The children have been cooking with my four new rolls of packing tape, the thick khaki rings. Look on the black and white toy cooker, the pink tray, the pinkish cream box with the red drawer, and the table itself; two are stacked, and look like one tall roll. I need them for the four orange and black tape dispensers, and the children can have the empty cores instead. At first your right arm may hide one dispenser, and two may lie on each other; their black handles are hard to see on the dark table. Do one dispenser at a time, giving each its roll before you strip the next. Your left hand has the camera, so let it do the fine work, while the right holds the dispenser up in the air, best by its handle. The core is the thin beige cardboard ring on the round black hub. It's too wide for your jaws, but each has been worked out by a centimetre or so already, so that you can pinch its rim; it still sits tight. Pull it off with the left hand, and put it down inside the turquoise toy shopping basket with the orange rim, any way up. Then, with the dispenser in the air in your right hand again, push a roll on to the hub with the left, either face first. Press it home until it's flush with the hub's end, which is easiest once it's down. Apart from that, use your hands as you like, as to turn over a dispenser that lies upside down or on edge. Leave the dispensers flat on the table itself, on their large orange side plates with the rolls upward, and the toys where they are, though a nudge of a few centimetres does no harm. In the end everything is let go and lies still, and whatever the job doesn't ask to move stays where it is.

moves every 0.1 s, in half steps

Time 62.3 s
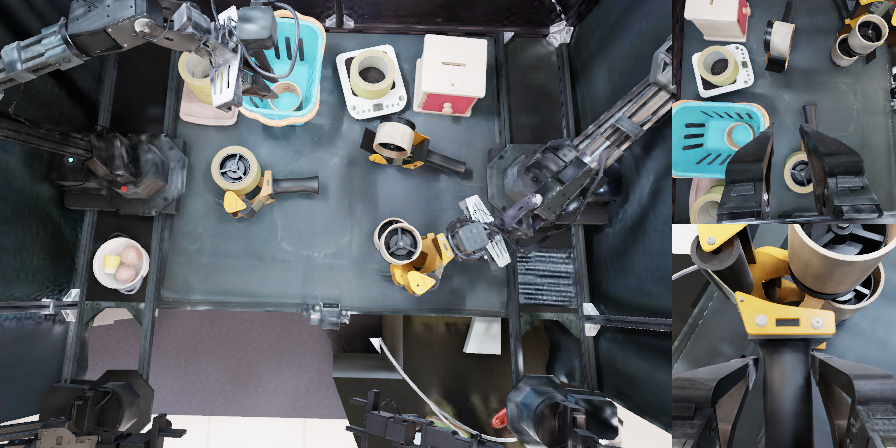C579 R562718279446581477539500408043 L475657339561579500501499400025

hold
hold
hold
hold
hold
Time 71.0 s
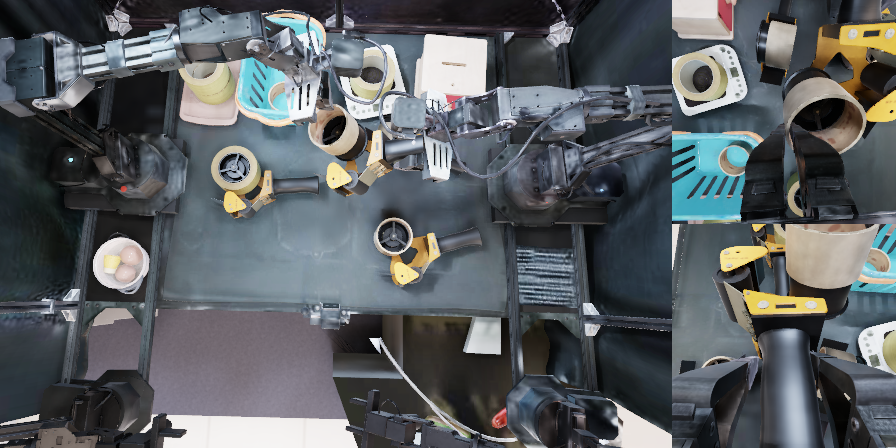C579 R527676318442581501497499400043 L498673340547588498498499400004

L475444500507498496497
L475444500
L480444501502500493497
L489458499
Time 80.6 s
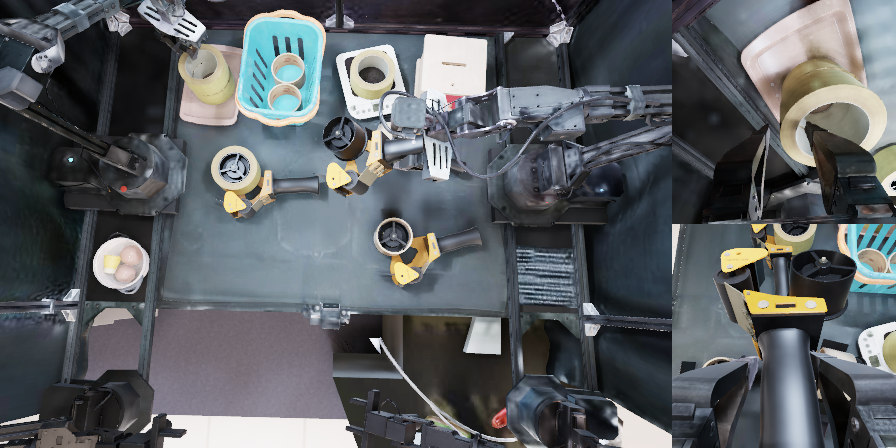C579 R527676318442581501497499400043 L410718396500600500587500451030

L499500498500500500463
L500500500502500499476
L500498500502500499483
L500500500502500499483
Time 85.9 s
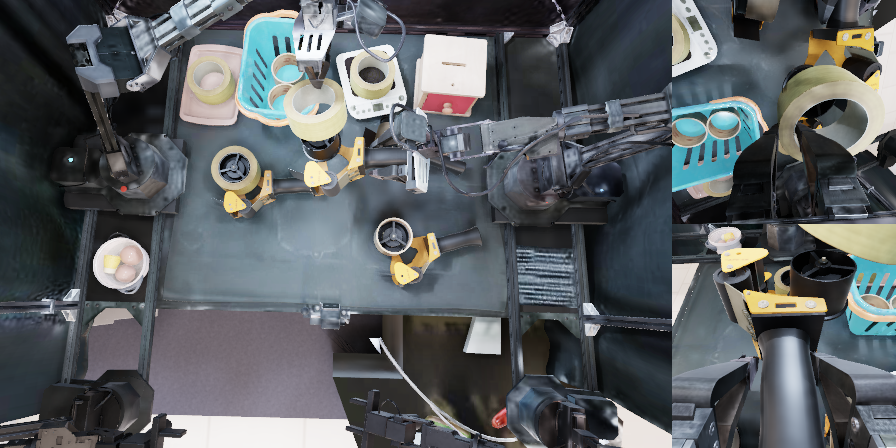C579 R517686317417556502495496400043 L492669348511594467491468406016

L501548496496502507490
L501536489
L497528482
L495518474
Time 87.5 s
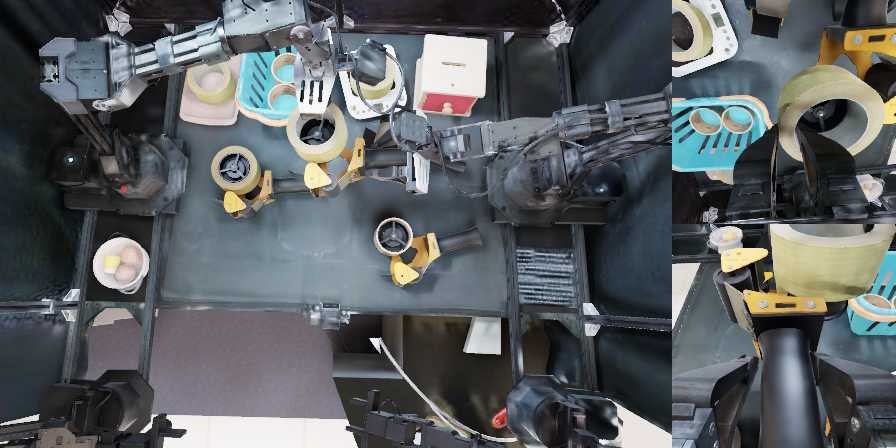C579 R517686317417556501495496400043 L492674341511599496495497400016

L498512501
L498510501
L499508502
L500506500
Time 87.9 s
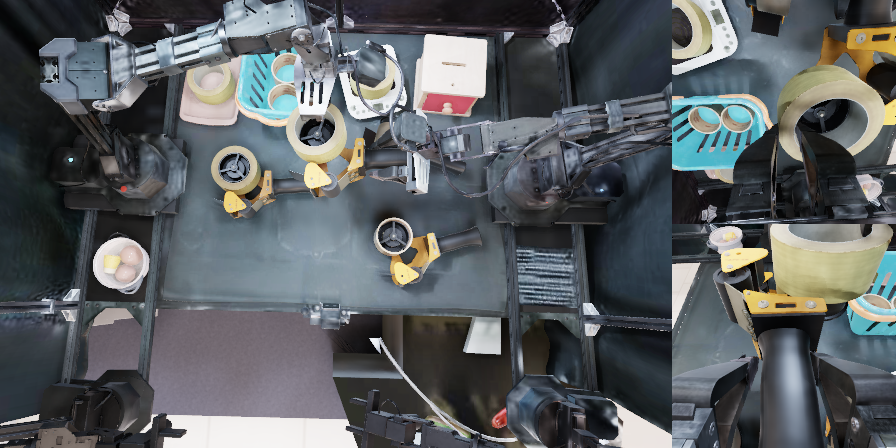C579 R517686317417556502495496400043 L492675341511599497495497400016

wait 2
L500504500
hold
L499508496511498501490
L497514490520496505490
L501516487521498503490
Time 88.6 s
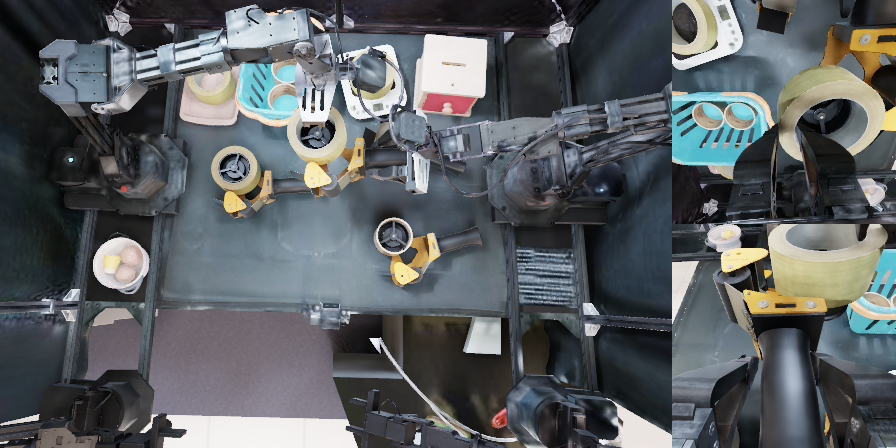C579 R517687317417556502495496400043 L492676340509599504498504400016

R498494499 L499516490517500502490
R498492499 L502520499492502502490
R497492497 L502522506472506503490
R498490499 L501522502486502504490
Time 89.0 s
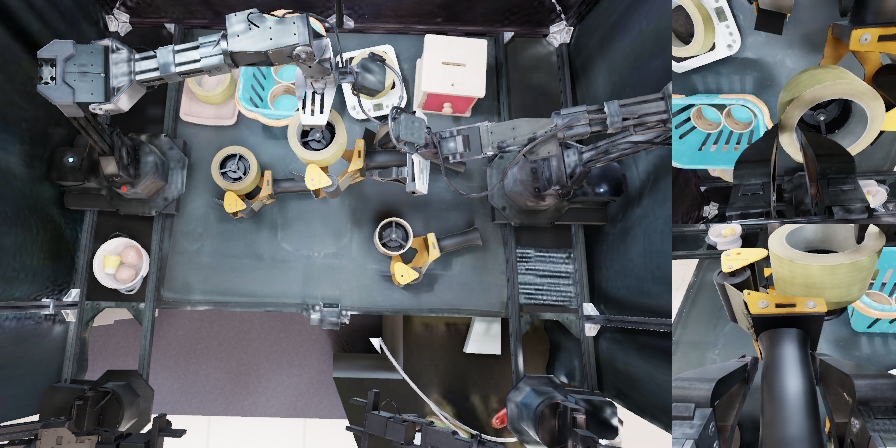C579 R517687317418557502495496400043 L492678340510600501497501400016

R498490501 L503522495509498504490
R498492499 L502522493507500502490
R498492499 L501520498492504502490
R498494501 L501514502488502503490
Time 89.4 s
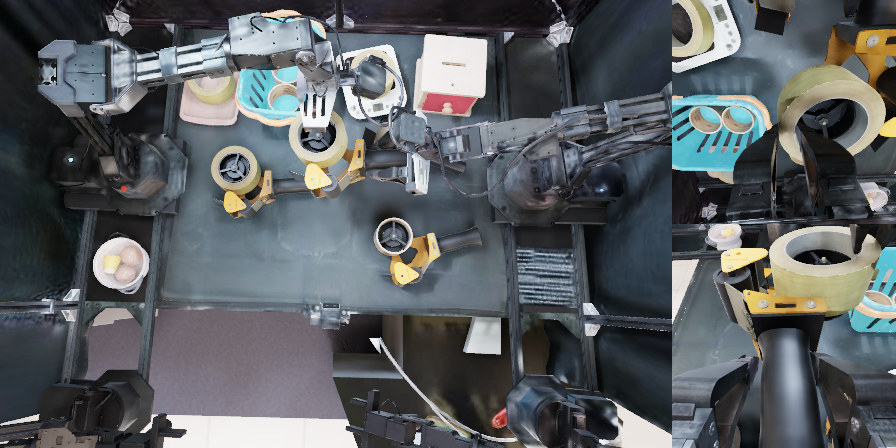C579 R517687317418557502495496400043 L492680340510600501497502400016

R499494502 L501510502492502502490
R499494502 L500510500
L502508499
R501496502 L502508501
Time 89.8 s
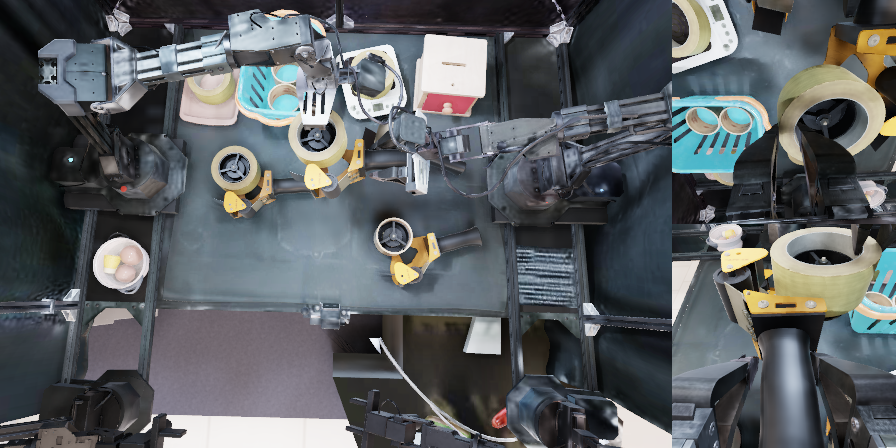C579 R517687317417556501495496400043 L492680340510600500497500400016

R498496501 L501510502
R499496502 L500508500
R498496501 L500504500
R499496502 L500504500
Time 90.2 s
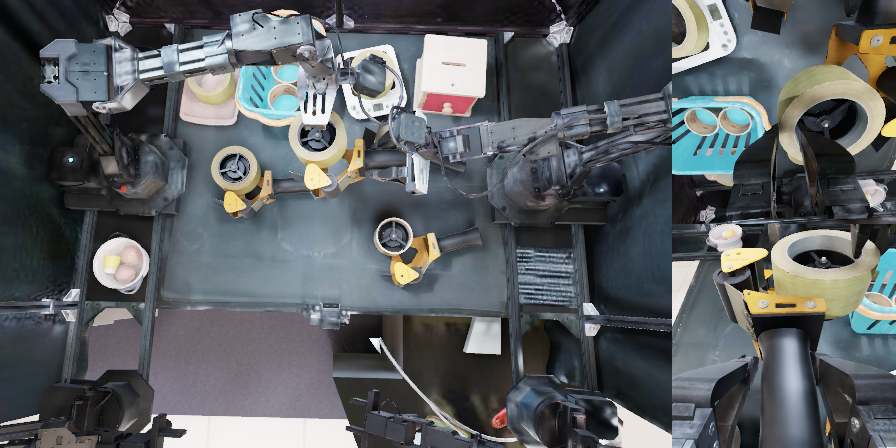C579 R517687317417556501495496400043 L492681340509600499496499400016

hold
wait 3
L502502499500500500514
L502500499500500500514
L500498500500500500512
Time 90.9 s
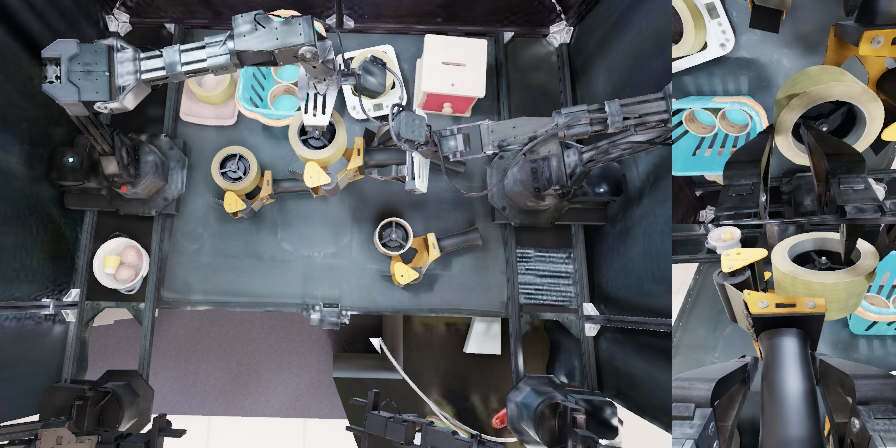C579 R517686317417556502495496400043 L492681340508600498496499400027

R501504498
R501504496
R501504496
R501502496
R501502496 L494468502
R501502496 L490440501
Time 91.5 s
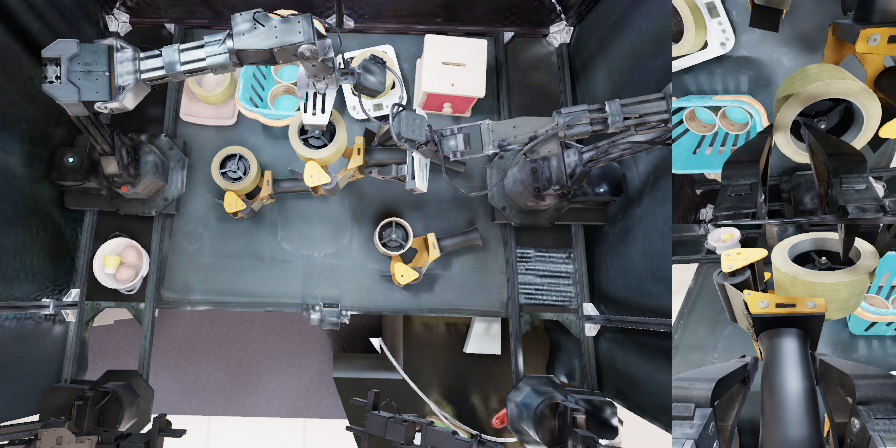C579 R517686317417556502495496400043 L491679340508600498496499400029

R501504498 L490432501
R501504498 L490436501
R476510471499490496490 L494462502
R451514449497484495490 L499482502
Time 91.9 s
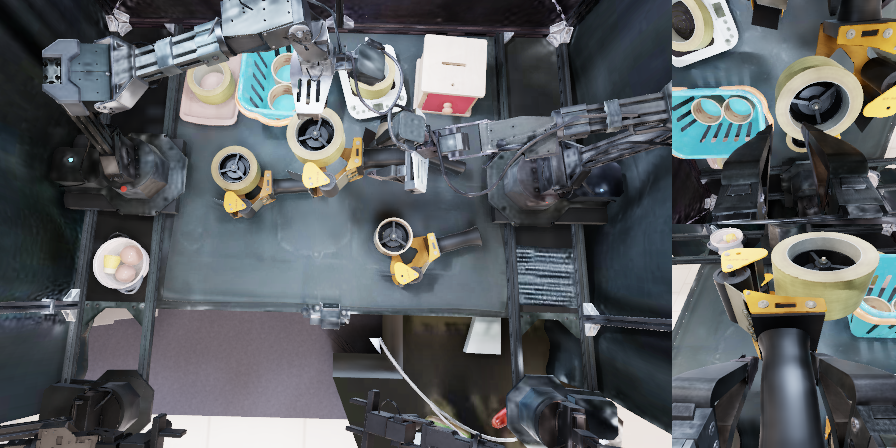C579 R515685316417556500497496400043 L490670340508600499496499400029

R413530413495474495490 L501496502
R390540389492468494490 L501496504
R381554378493470496490 L499496504
R381562380491476498490 L501498504
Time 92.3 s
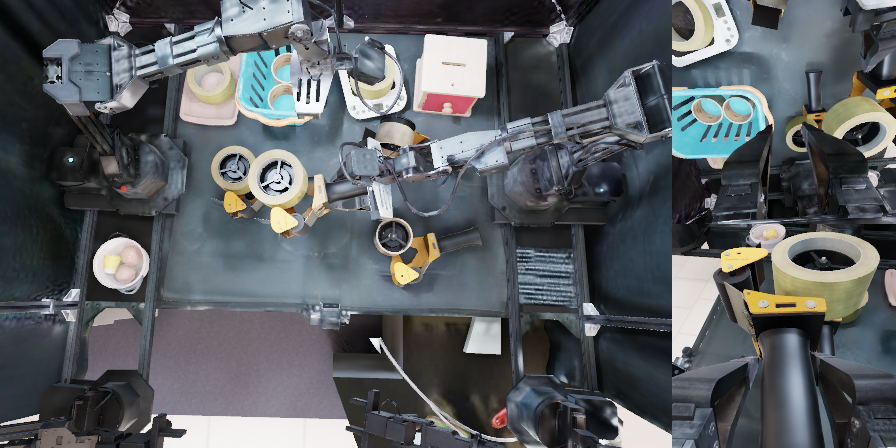C579 R496692299419557485515495401043 L490670340508600499496499400029

R385576386494480500490
R390586390496484499490
R409594408499490496490 L499496502
R426596424503494497490
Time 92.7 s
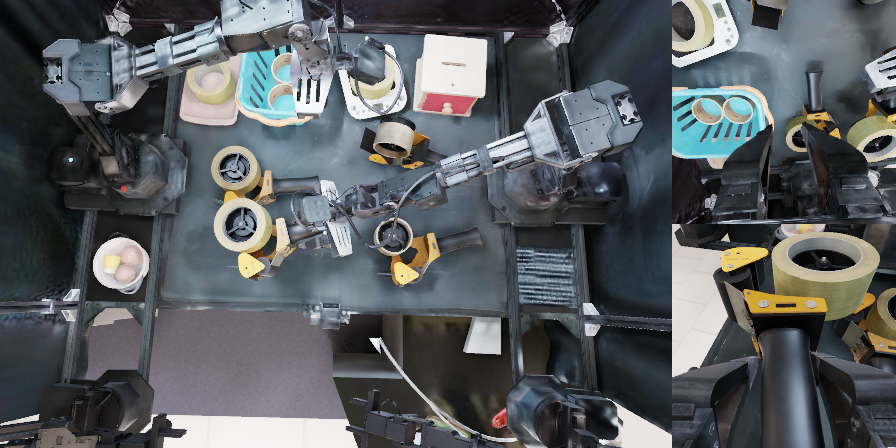C579 R478707282422558477524494403043 L490670340508600499496499400029

R450582451505496497490
R467568469506500498490
R482544486
R490528492
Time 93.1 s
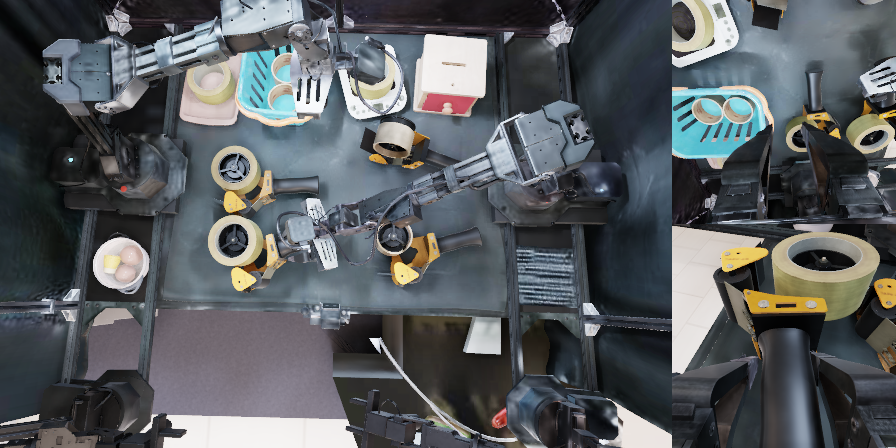C579 R472719278423559477525496403043 L490670340508600499496499400029

R496516493
R498514492
R501514489 L496508470501506498500
R501514487 L494522438501512498500
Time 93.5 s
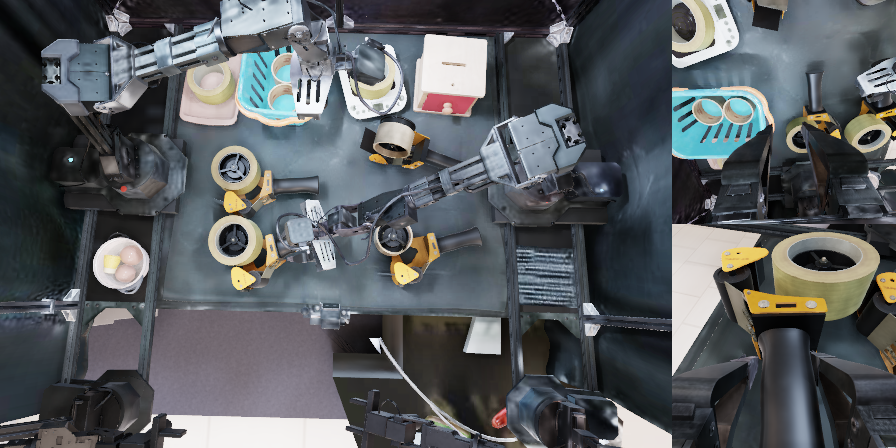C579 R471722278422559479524497403043 L490671339509600499495500400029

R504514484498498501490 L478538388501522496509
R506514482 L465548354501530496509
R506524484496494501490 L446558345499534496512
R507534486498494501490 L433566350499534498507
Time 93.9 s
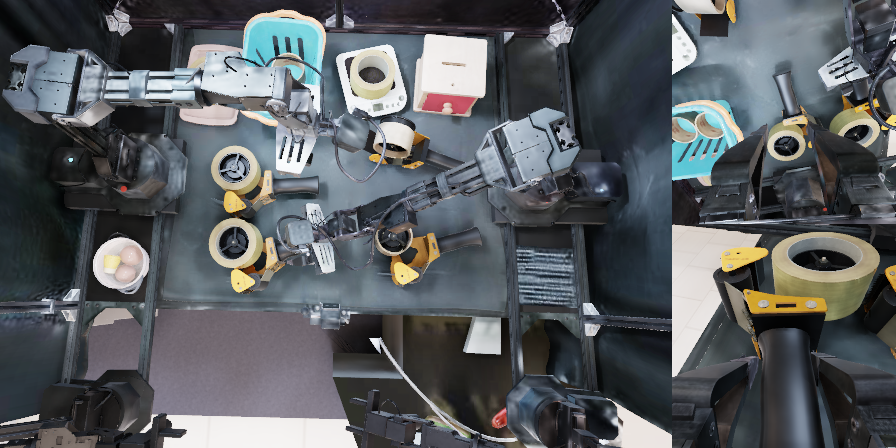C579 R471724276422558477524494403043 L484678315512599497478500402041

R507544488502492499490 L417570365499532498510
R509550496504494499490 L406574374499532496507
R510548497 L394576388499534496510
R510542499 L385580396499534496507
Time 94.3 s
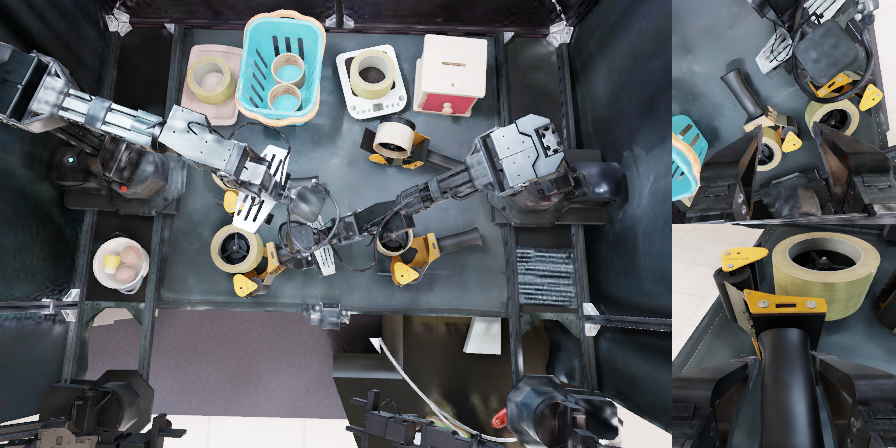C579 R471730275421557475527496404043 L468690294514599494460500408053

R511532503 L376586413499534498510
R515526500 L370590425499534498507
R515524502500500494490 L382592446500528500507
R516524504500500494490 L399594463500524500500
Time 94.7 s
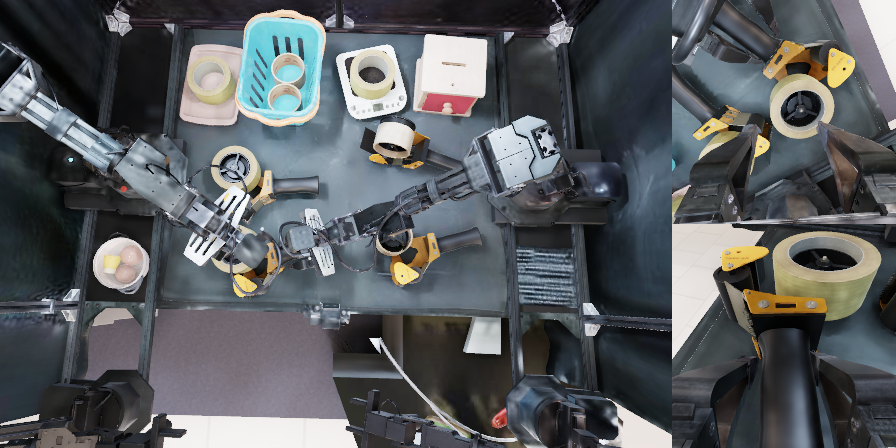C579 R470730275421556475527496404043 L448703281515598490444500417063

R515524502500500494522 L438584483501514502500
R515522502502500493522 L466574497501508502500
R515522502500500494517 L485550504
R515520500500500494500 L489534505503500505500
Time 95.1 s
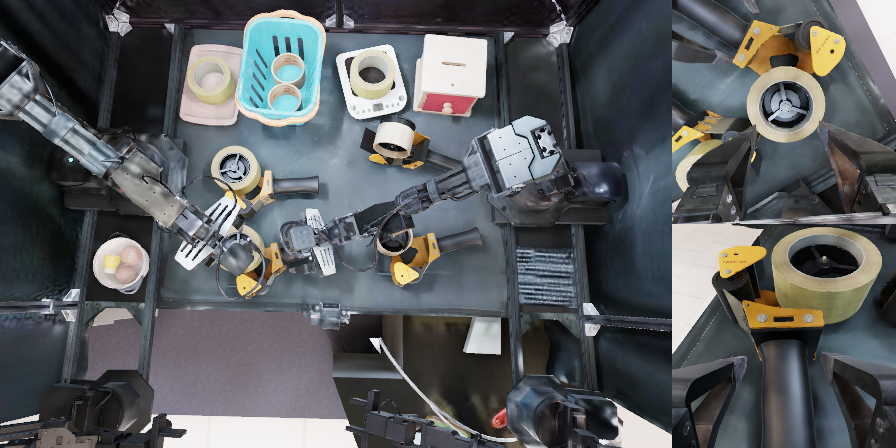C579 R471732275421556475527495404064 L444711279517598487440500420064

R509514502 L489524505505500505500
R506510500 L489522505505500505500
R504506499 L489520505503500505500
R502504501 L489520505503502505500
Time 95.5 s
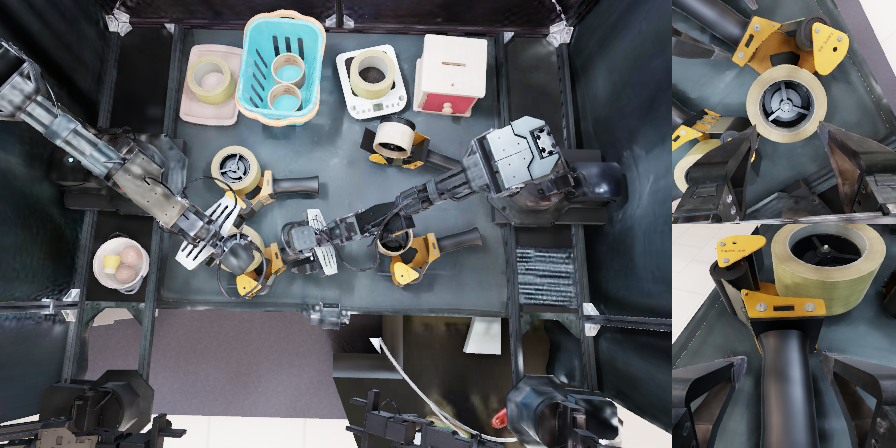C579 R472733275422558475527495404064 L443713280516598488441500420064

L490514501
L494508500
L496504499
hold
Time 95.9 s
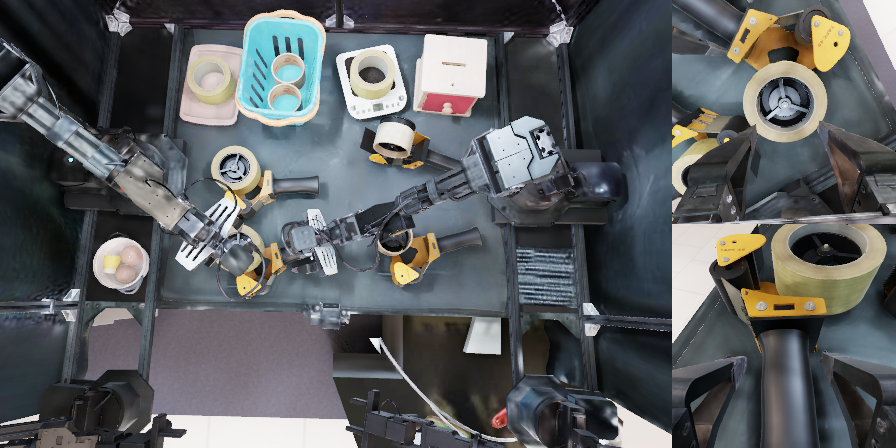C579 R472733275422558475527495404064 L442714280515598489440500420064

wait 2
L499522502501500502500
L495542505
L496548507501498502500
L498544507
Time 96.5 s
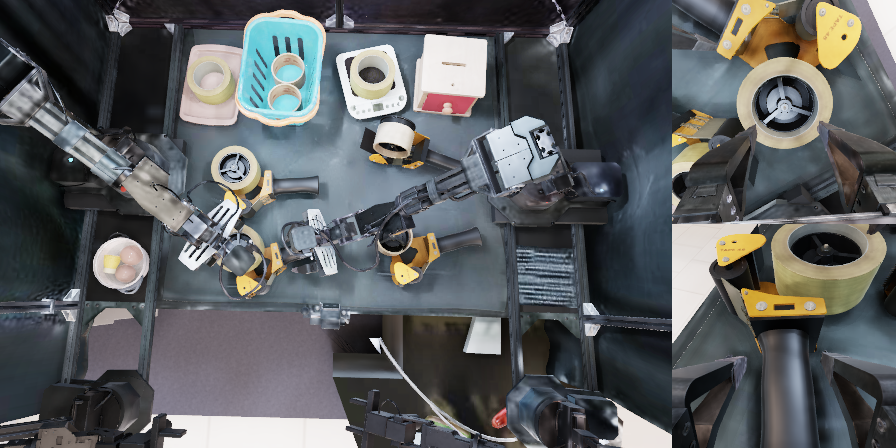C579 R472733275422558475527495404064 L441720281513599490440500420064

L501536504
L502532501
L504528501
L503526503
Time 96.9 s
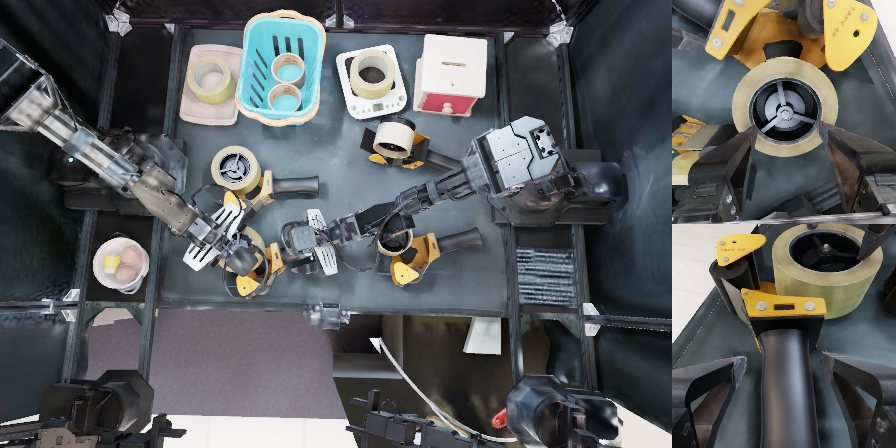C579 R472733275422558475527495404064 L441726280514599489440500420064

L503518503
L499512504
L499508504
L499508504
L500508506
L498510507
L500508506
L500508506
L498510507
L499508504
L500508506
L498510507
L499508504
L500508506
L500508506
R500480500499498498500 L500474506
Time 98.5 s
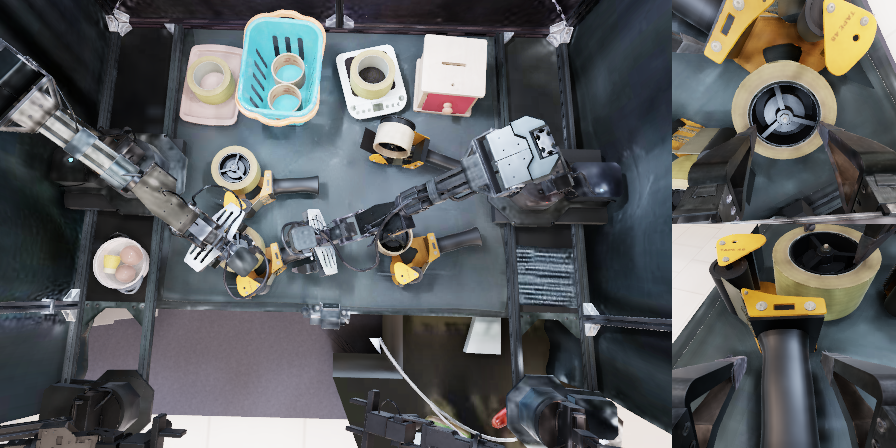C579 R472733275422558475527495404064 L442726280514598489440499420064

R499462496498496499500 L500440506
R501434502 L535402522497488497495
R496406509 L574376530488478487495
R532392496504500501500 L605370559484466479489
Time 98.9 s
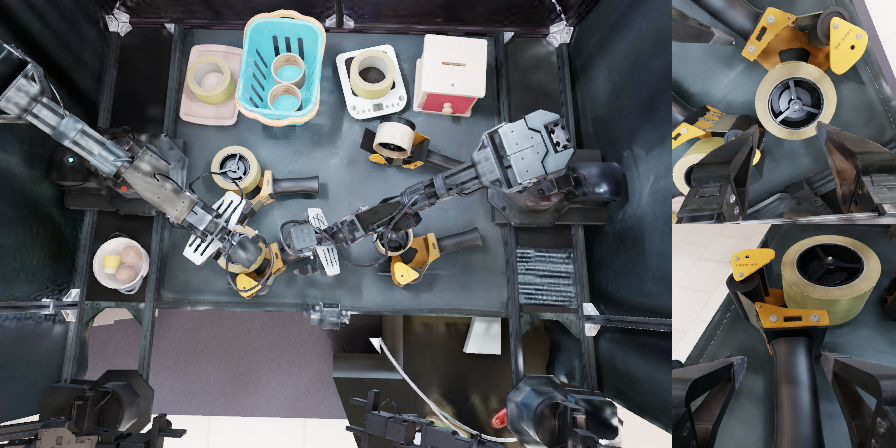C579 R474726274425560473528492404064 L447712284516598489446499416058

R568392476507502496500 L614374579481460476492
R612408447506500492500 L611374597482460472489
R642426425503496489500 L601374608484460471492
R660444433506494490500 L585370616488462470488
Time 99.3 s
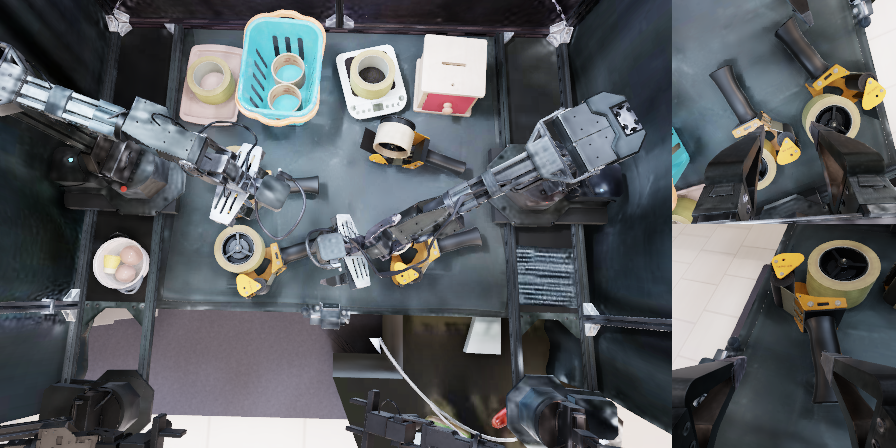C579 R493712266429566475526491404064 L465694300532594485466497406045

R665450450505496488500 L572368624490462470492
R669462474507498488500 L553368631494464469489
R674472487507500488500 L540366636498464468492
R674484508507500488500 L525368632500468469489
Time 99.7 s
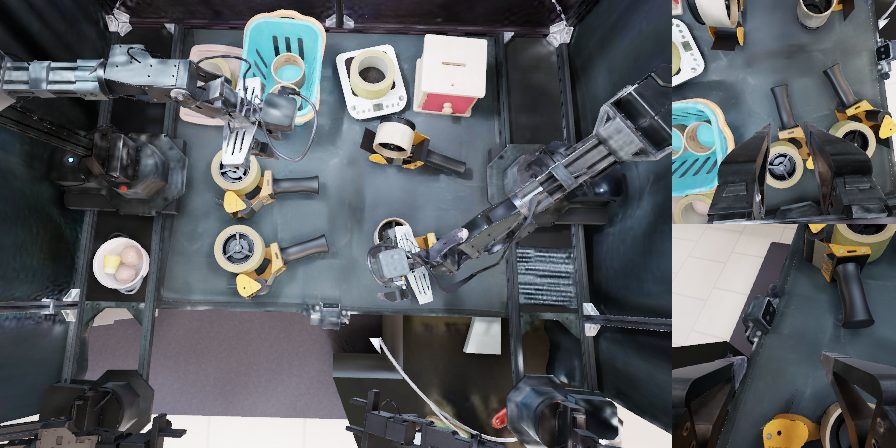C579 R523706261434572476526491404064 L474674322549587491486498401031

R674492524507500488500 L511376625502470470493
R668506547509502487500 L501398597502476477494
R665516560509502487500 L498420569503482481500
R655532579511502487500 L497450536501490487500
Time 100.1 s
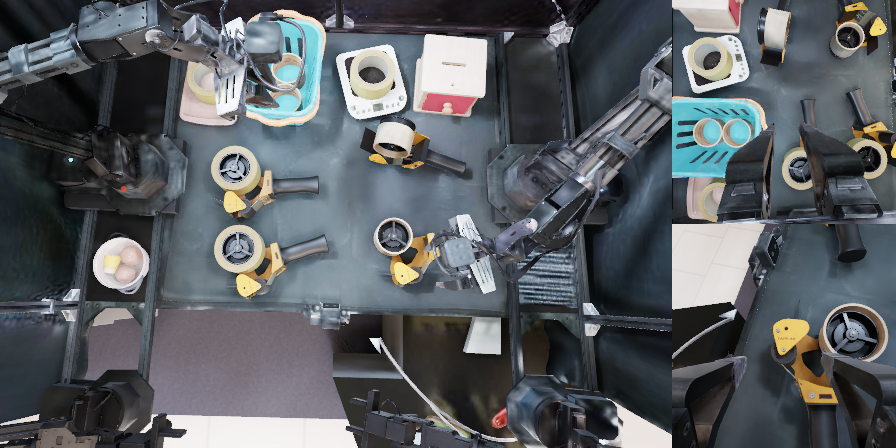C579 R553706268440577479524492403064 L474661338558581499500499400024

R647544593513502488500 L500468516502496491500
R610560593514502490500 L501476510500498494500
R576574583513500493500 L500478506500498494500
R526572551509502496500 L502480508
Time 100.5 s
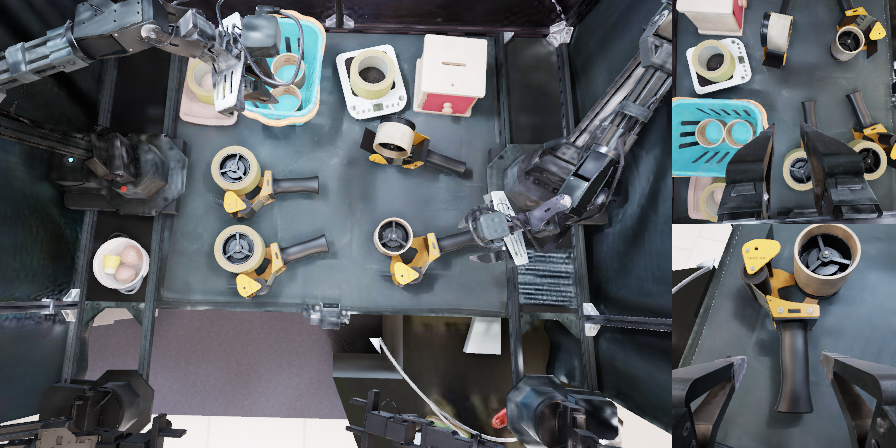C579 R571715282444581483522495403064 L474659339559581499500499400024

R494564522508500498500 L502480508
R485542506508498498500 L500484506
R489524507508500498500 L499490504
R496514507508500498500 L501494502
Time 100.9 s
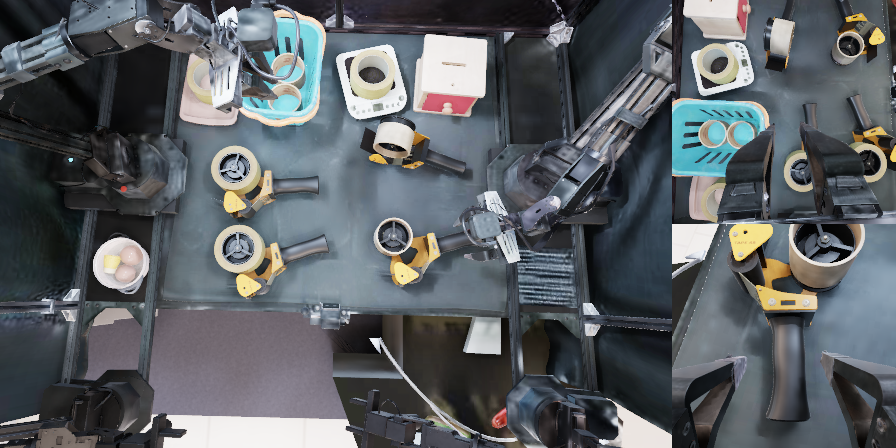C579 R570720282444581483523495403064 L474657339561580500501499400024

R498510509506500498500 L502496501
R498510509506502498500
R498508507506502498500
R500508506
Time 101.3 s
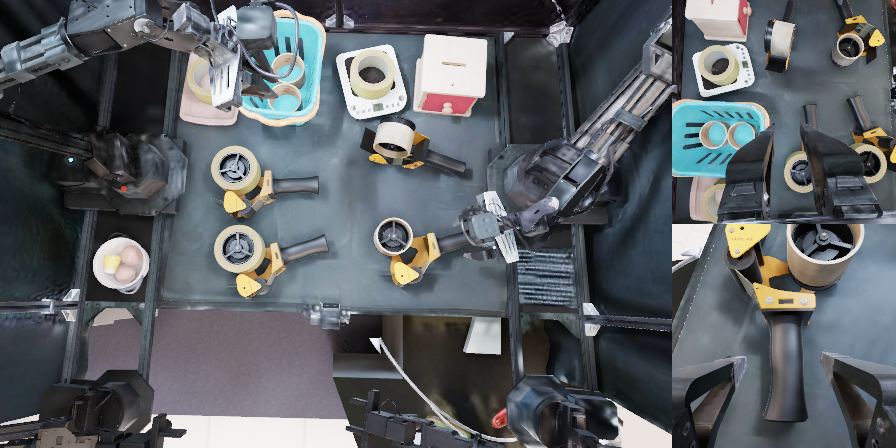C579 R570721283444581484523497403064 L474657339561579500501499400024

R499504504
hold
hold
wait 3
R486518493
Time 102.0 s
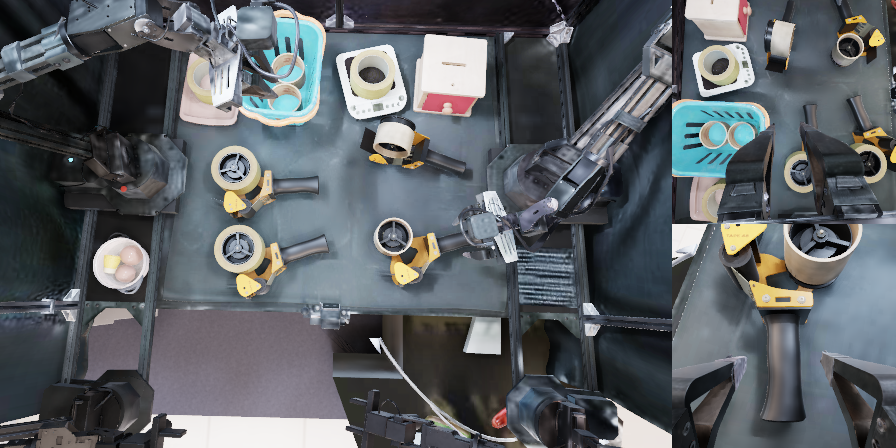C579 R569722283444582485522498403064 L475657340561579500501499400024

R471540491
R466550490
R469550494
R478542494
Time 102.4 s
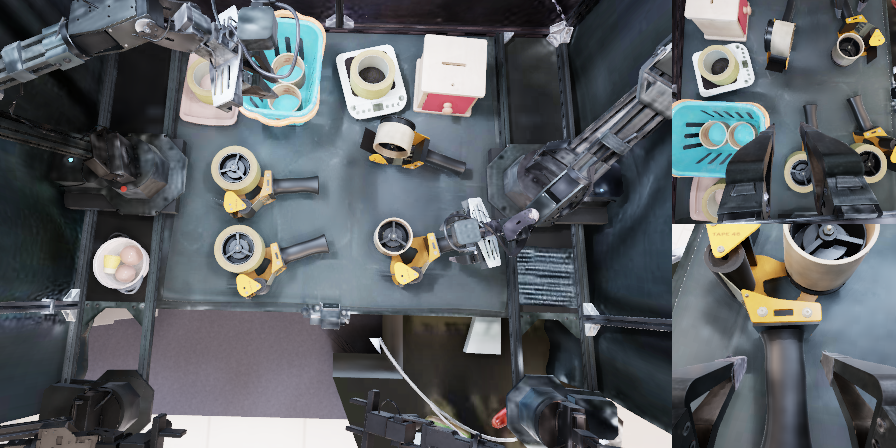C579 R564729282444582486521497402064 L475657340561579500501499400024

R481536497
R485528498
R487522497
R493510496
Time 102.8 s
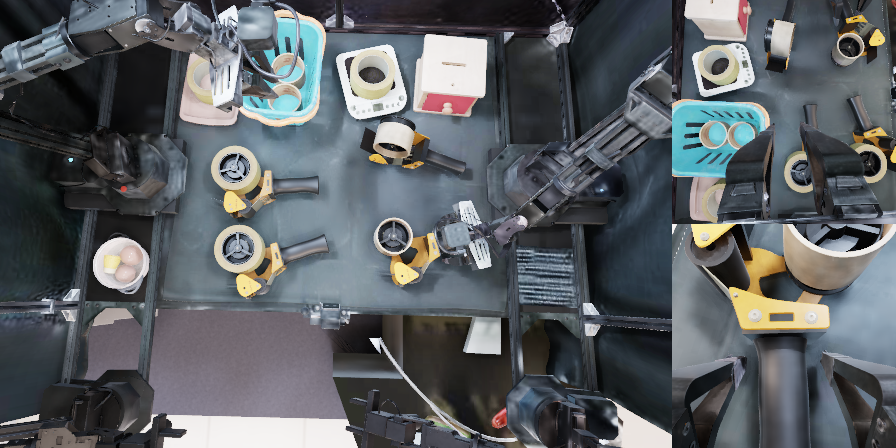C579 R561735282445582486522498402064 L475657340561579500501499400024

R495504497
R497498497
R498496499
R499496498499500502467
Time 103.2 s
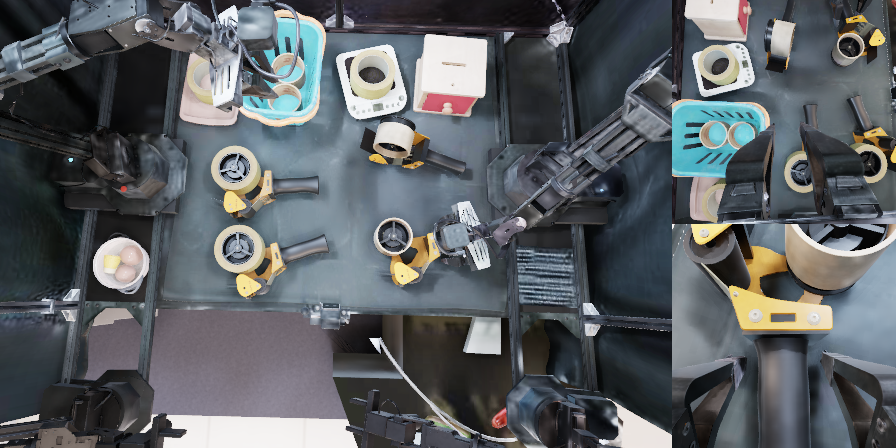C579 R561735281445582486523498403059 L475657340561579500501499400024

R497496497499500502467
R498496499499500502479
R500498500498500501490
R500498500500500500490
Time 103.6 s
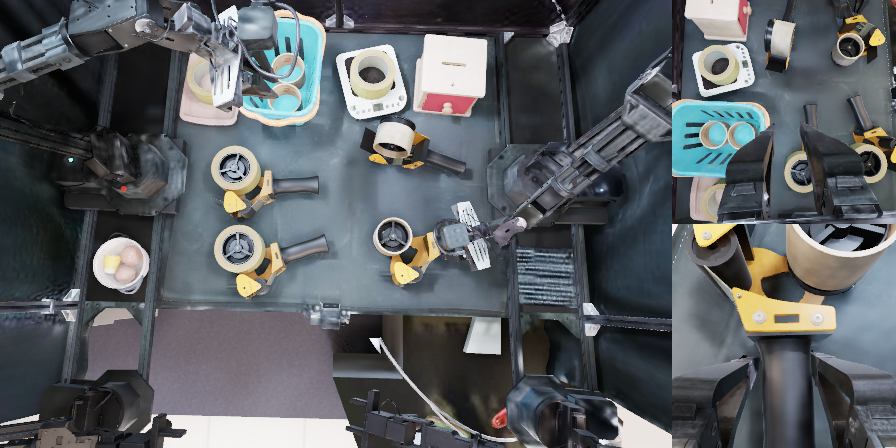C579 R561735281445582485523498403042 L475657340561579500501499400024

R500498500500500500490
hold
hold
hold
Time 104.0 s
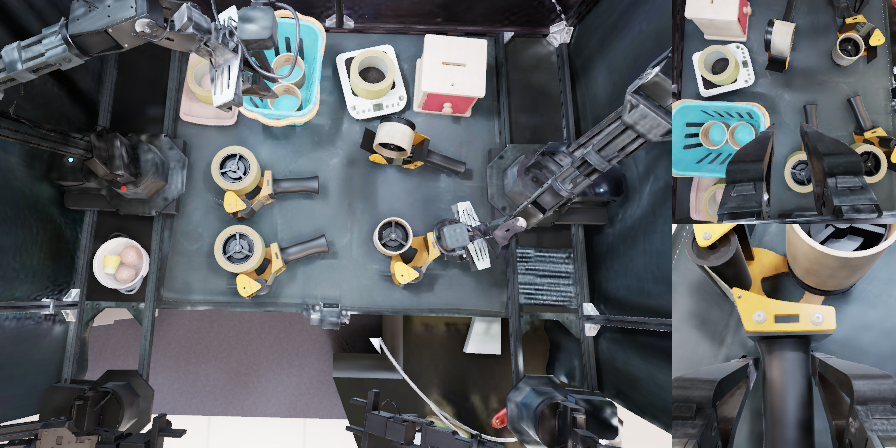C579 R561735281445582485523498403042 L475657340561579500501499400024

hold
R496486499501500502507
R491472498
R488456495
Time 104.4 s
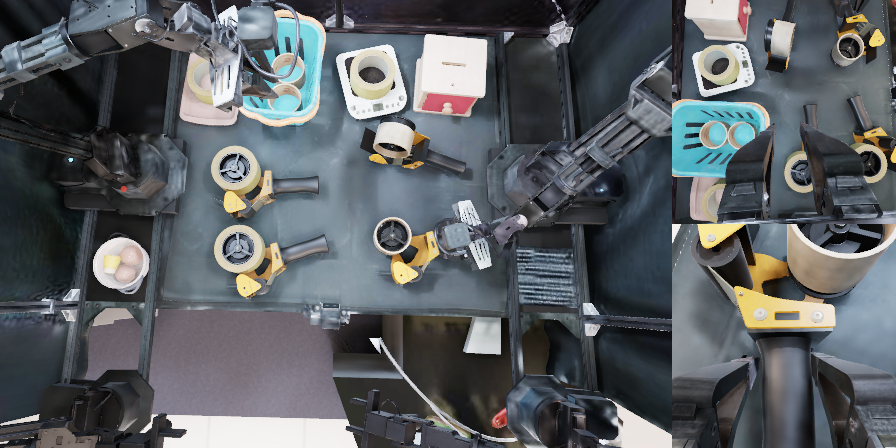C579 R560732282444582486524500403042 L475657340561579500501499400024

R483444492
R481436491496504499500
R481434491495504497500
R483442492495506497500
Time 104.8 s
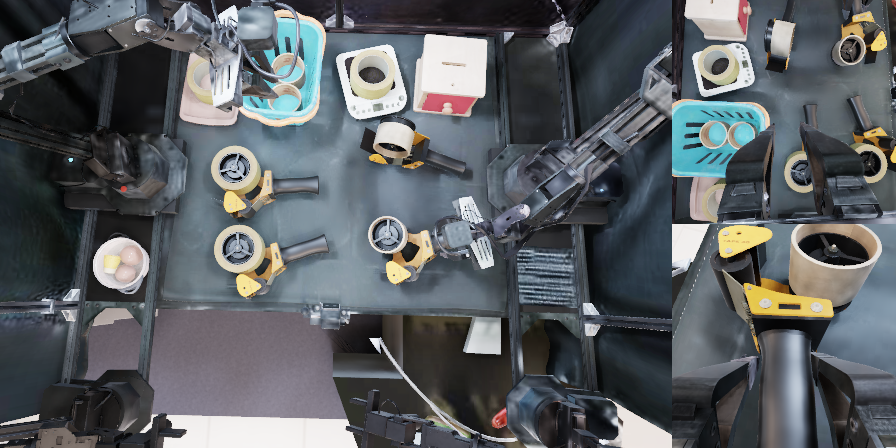C579 R558722281445582487524500403042 L475657340561579500501499400024

R487450491494504500500
R489452490496502501490
R487450489
R484414494496502501490
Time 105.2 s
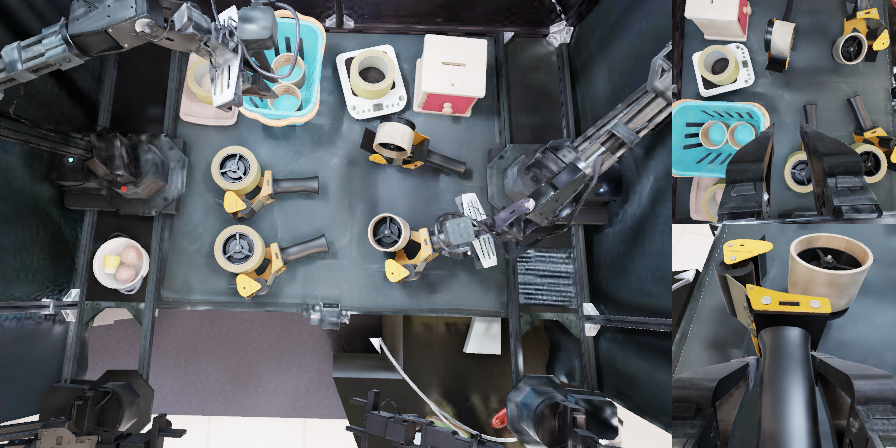C579 R557715281445583488523500403042 L475657340561579500501499400024

R477378498
R440370532494514502490
R408382566496526499490
R386394603496532499490 L527512501500502508500
